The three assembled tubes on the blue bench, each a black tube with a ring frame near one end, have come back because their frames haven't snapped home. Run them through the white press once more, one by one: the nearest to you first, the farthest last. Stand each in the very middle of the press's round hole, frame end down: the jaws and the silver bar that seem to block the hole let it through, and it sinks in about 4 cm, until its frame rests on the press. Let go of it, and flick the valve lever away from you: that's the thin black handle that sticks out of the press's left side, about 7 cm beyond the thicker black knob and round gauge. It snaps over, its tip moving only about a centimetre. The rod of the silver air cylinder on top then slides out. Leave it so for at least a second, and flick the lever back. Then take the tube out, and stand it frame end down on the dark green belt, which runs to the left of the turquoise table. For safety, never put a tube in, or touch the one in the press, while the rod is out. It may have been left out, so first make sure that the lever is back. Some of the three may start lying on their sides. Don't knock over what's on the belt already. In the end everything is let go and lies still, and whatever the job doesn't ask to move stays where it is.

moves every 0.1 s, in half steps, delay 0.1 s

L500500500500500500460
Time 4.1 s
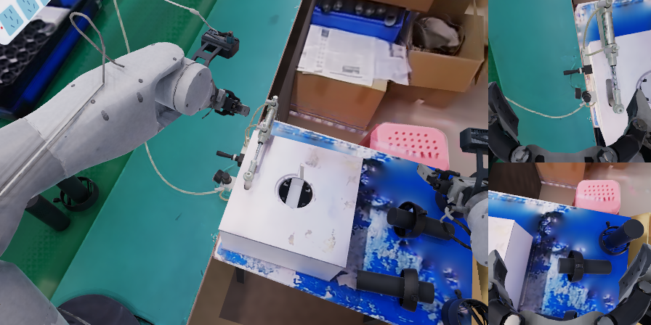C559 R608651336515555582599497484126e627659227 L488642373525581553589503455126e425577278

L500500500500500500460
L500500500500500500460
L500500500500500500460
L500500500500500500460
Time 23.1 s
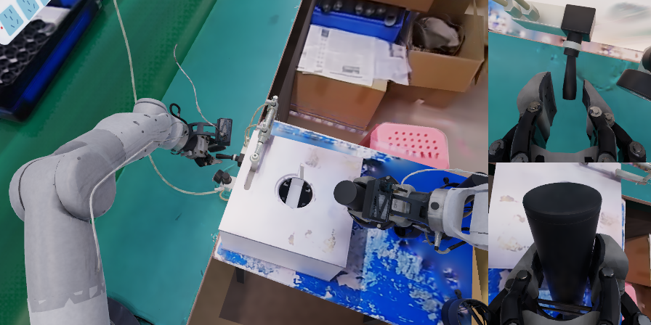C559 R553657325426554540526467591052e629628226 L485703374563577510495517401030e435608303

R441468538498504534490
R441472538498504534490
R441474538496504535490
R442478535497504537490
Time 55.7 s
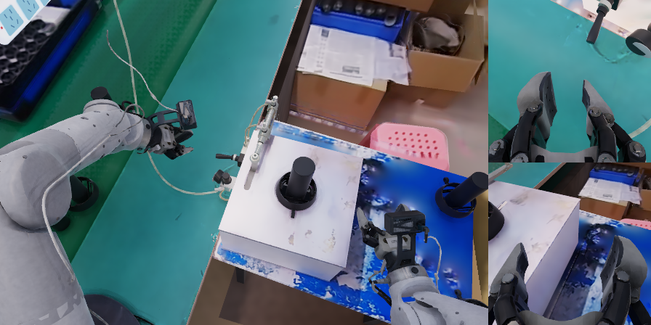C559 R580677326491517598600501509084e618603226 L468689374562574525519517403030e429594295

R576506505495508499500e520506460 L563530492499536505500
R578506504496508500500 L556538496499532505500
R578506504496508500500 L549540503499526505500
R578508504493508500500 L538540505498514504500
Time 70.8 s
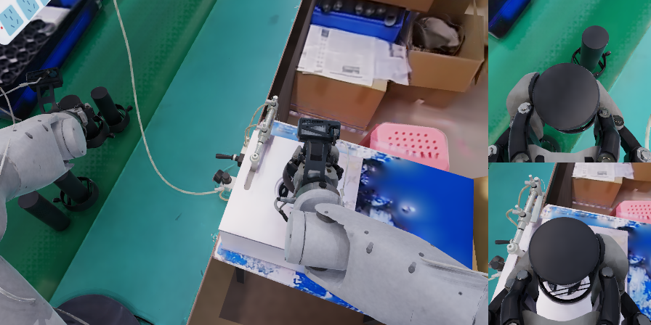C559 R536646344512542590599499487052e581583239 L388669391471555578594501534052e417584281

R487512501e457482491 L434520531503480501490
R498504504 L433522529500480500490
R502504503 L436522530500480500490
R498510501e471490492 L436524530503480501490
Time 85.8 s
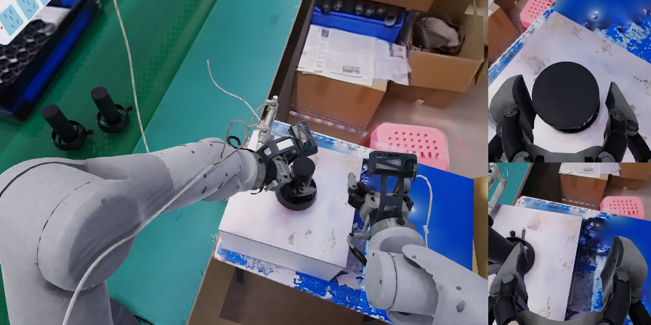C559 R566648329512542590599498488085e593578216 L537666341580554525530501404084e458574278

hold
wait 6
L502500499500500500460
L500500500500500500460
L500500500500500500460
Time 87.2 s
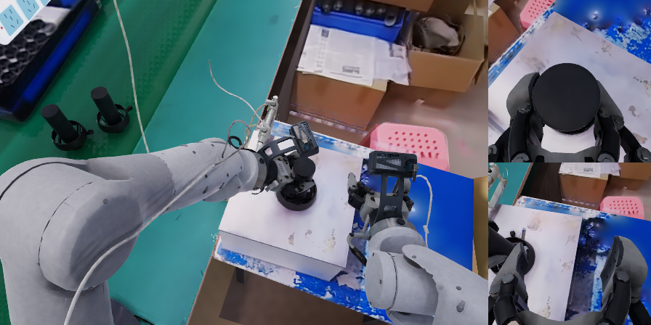C559 R566648329512542590599498488085e593578216 L537666341580555525529501404052e458574278

L500484500
L499468498
L502440499
L503422501
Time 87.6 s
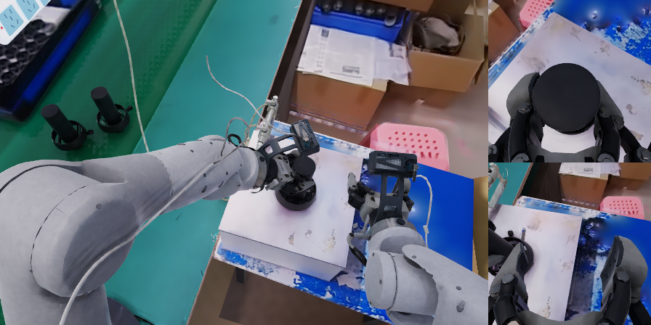C559 R566648329512542590599498488085e593578216 L537662340579556525530500404052e456571274

L489412502502486499490
L475412501503472498490
L456432497503470498490
L443454495502472499490e457474437
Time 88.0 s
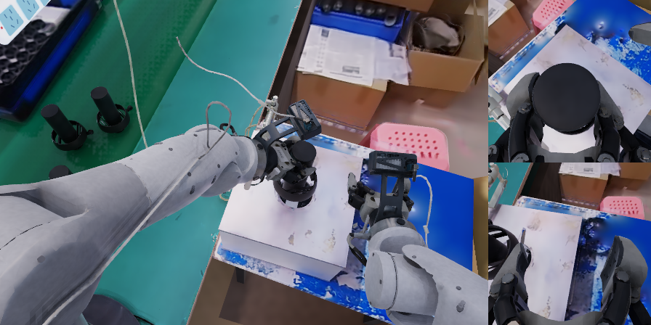C559 R566648329512542590599498488085e593578216 L532647340575555537544501410052e452565263

L433470498502472499490e456482447
L433474498501472497490
L430482501502474499490
L427486503502474499490
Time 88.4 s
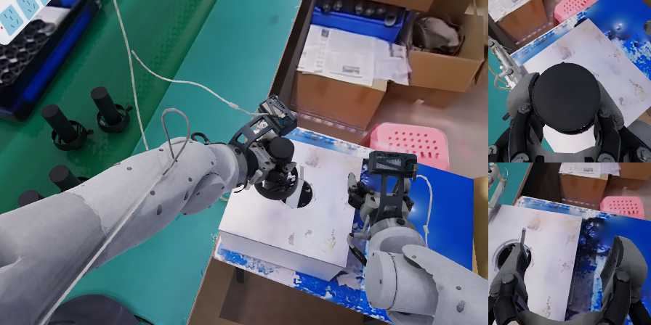C559 R566648329512542590599498488085e593578216 L518643340566555551560501420052e445562253

L426490505502474499490
L427494507500474500490
L429498510500474500490
L430498512502474499490
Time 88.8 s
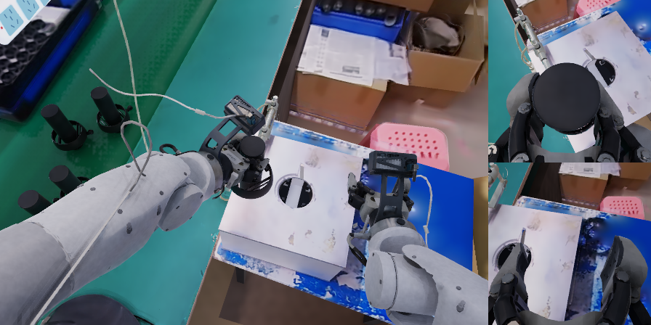C559 R566648329512542590599498488085e593578216 L504643341555556562574501433052e441560245

L428504513502476499490e477500481
L429506515501476497490e478502487
L430510517501474497490
L432510518502474499490
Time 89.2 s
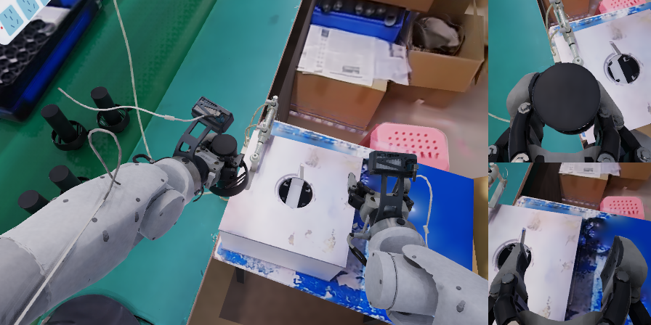C559 R566648329512542590599498488085e593578216 L490645344544555571585501447052e439560242

L432514518502476499490
L431514521502476499490
L431516521500474500490
L433518520500474500490
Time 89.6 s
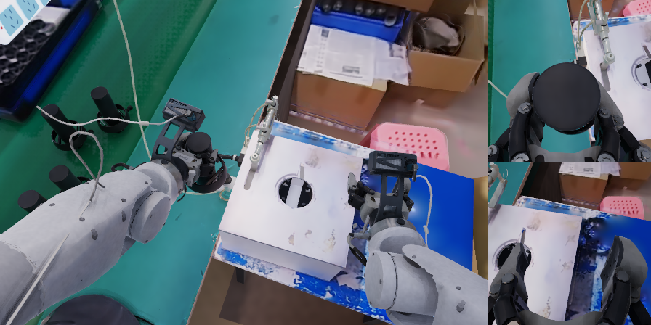C559 R566648329512542590599498488085e593578216 L476648348531555578593501462052e438560243

L433518520500476500490e489504516
L431518521500476500490e488504519
L434518522501476497490
L435518523502476499490
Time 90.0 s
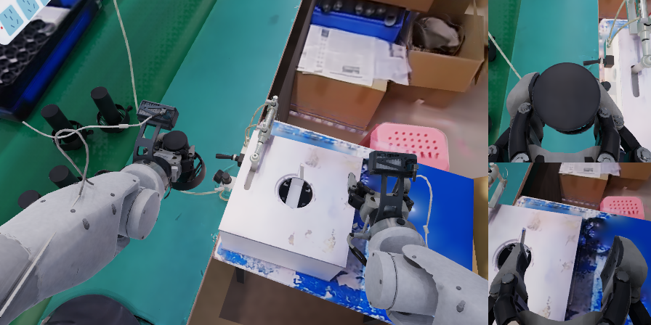C559 R566648329512542590599498488085e593578216 L463652352517555582598501478052e437561246

L433518525500474500490
L433518525500476500490
L434516526502476499490
L431516526502474499490
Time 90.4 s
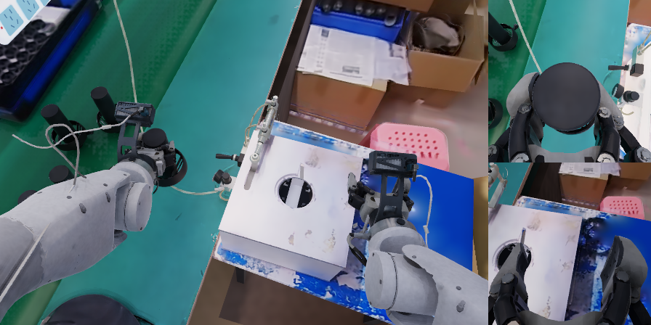C559 R566648329512542590599498488085e593578216 L449656356503555583600501496052e437562252

L434518526500476500490
L434518526500476500490
L432516527500476500490
L432516527501476502490
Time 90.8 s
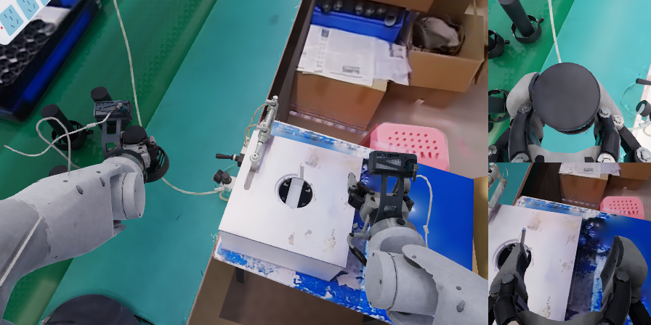C559 R566648329512542590599498488085e593578216 L436660361489556582599501513052e436564259

L433516529503476501490
L435518528502476499490e483518538
L434520531500474500490
L435520532500474500490
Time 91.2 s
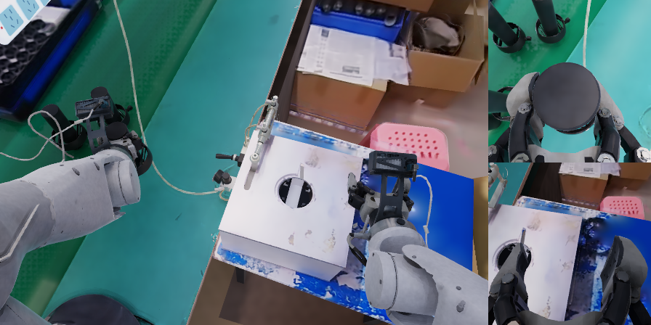C559 R566648329512542590599498488085e593578216 L423664366474555579595501531052e435567266

L440520532501476502490
L440520532503476501490
L441522534502476499490
L442524535500476500490
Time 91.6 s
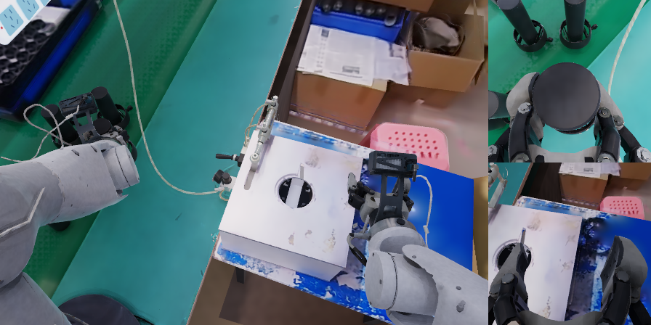C559 R566648329512542590599498488085e593578216 L410669371460555573588501547052e433573275

L445526536501476502490
L447530537503476501490
L449534536502476499490
L449536536500474500490
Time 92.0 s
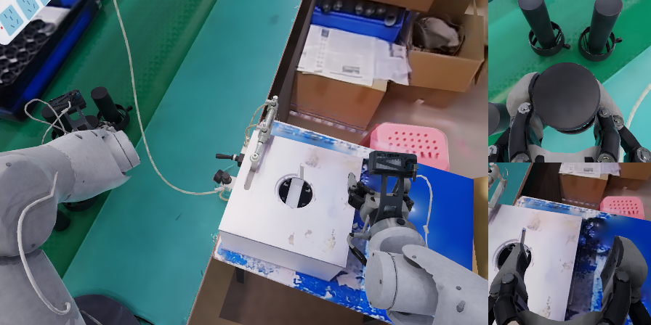C559 R566648329512542590599498488085e593578216 L399675378448555565579501562052e433581285

L457538533501476502490
L465542531501478502490
L476540522501482502490
L482536516503484501490
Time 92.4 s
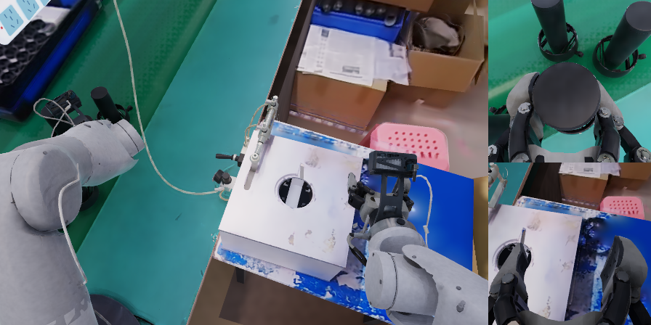C559 R566648329512542590599498488085e593578216 L392683383438555556567502574052e434590293

L490530511502488499490
L493528507500492500490
L496522505501494502490
L498518501
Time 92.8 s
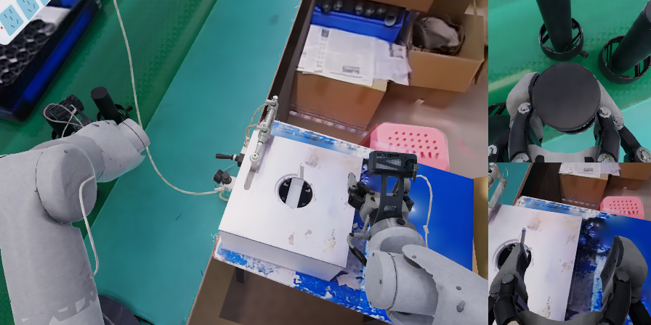C559 R566648329512542590599498488085e593578216 L391689383434555551562501578052e435596298

L501514502
L500512504
L500506504
L500504504
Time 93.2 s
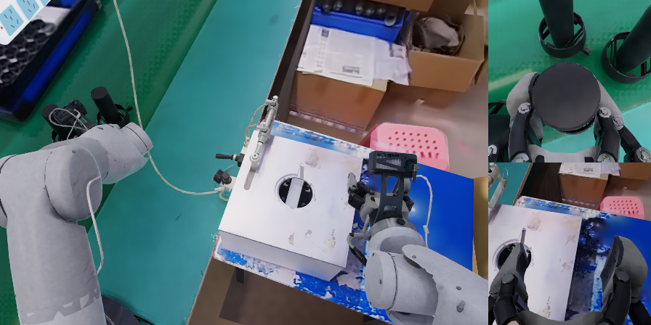C559 R566648329512542590599498488085e593578216 L391693383434555551562502579052e435599299

L500506504
L499510503
L499512503
L499506503
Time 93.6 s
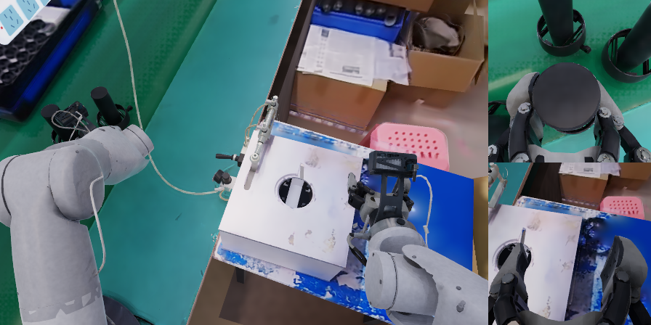C559 R566648329512542590599498488085e593578216 L391694384434554551562502579052e435600300

hold
hold
hold
L500502500499498498534
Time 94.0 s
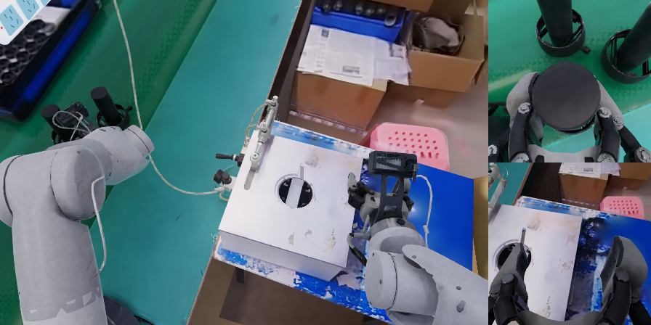C559 R566648329512542590599498488085e593578216 L391694384434554551562501579052e435600300

L500502500499498498534
L500500500500500500529
L499498498500500500509
hold
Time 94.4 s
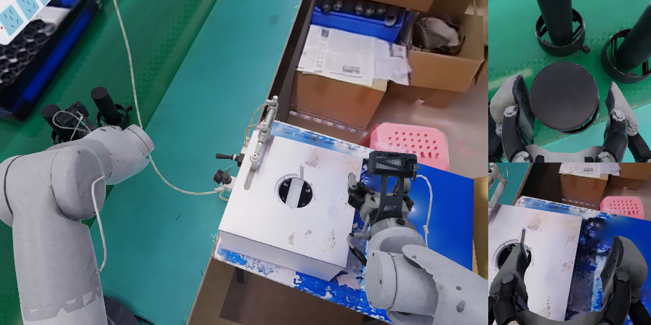C559 R566648329512542590599498488085e593578216 L391695384434555551562501579084e435600300

hold
hold
L507482493
L519466486
L531452479
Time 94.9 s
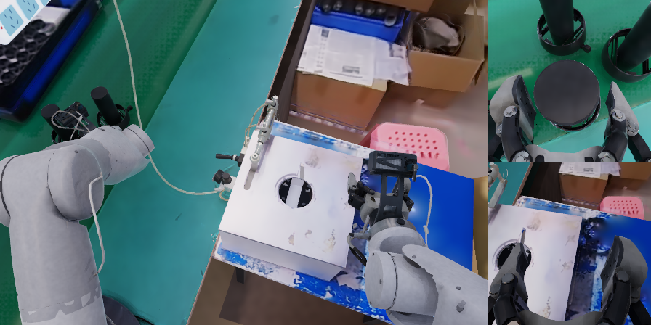C559 R566648329512542590599498488085e593578216 L392692382434555551561501579084e435597298

L538448474
L539438476
L541428482
L534422494
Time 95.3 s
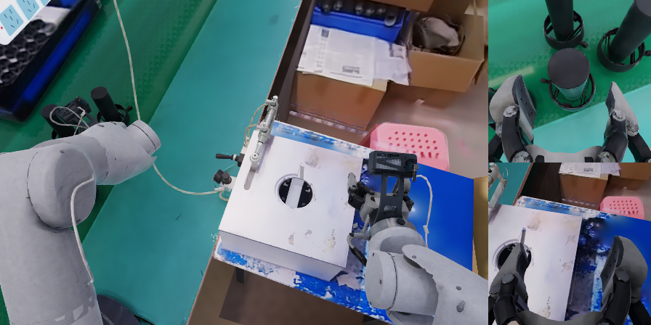C559 R566648329512542590599498488085e593578216 L400680378433555550561501579084e437588293

L526422500
L518436503
L514448503
L505474501
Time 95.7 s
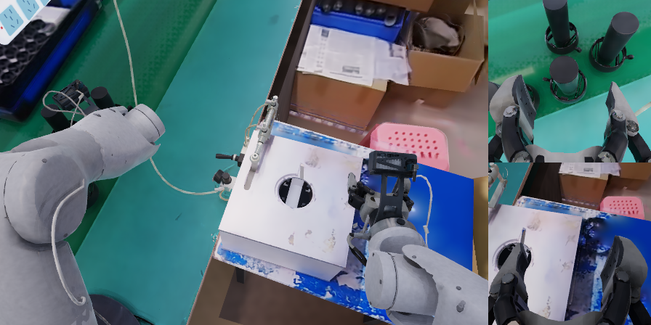C559 R566648329512542590599498488085e593578216 L404668378434555551561501579084e439582287

L503490501e517494497
L500500500e517498501
hold
hold
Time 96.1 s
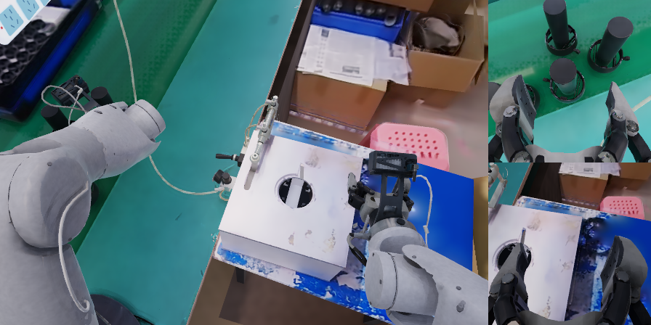C559 R566648329512542590599498488085e593578216 L404667378434555551561501579084e441580286

hold
hold
hold
hold
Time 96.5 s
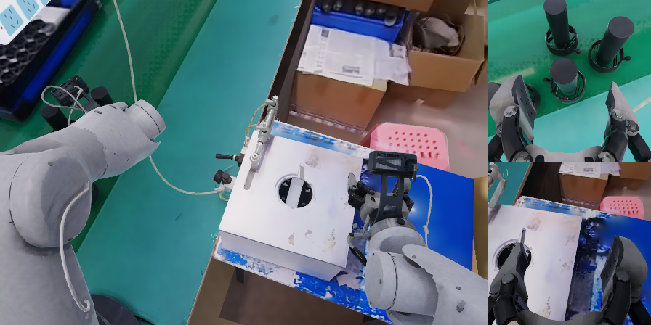C559 R566648329512542590599498488085e593578216 L404667378434555551561501579084e441580286

hold
hold
hold
hold
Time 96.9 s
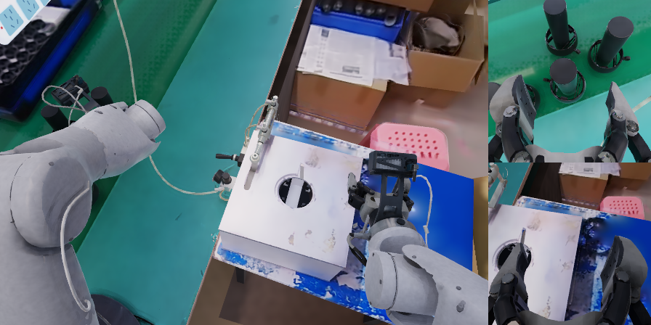C559 R566648329512542590599498488085e593578216 L404667378434555551561501579084e441580287

hold
hold
hold
hold
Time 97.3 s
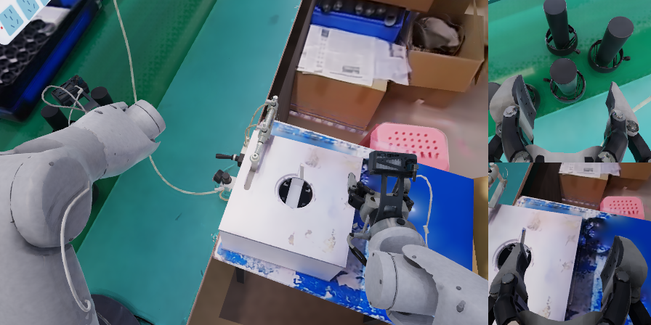C559 R566648329512542590599498488085e593578216 L404667378434555551561501579084e441580287

done
